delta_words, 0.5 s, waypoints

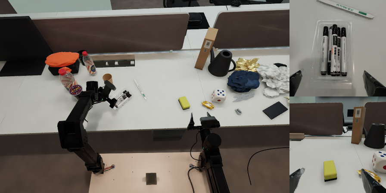R 293 807 395, -7 0 100, 100 0 7, 88. L -233 860 551, 44 76 48, 74 0 -67, 87. Camera 969, -2 84 54, 100 2 0

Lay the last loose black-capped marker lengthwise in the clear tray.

done
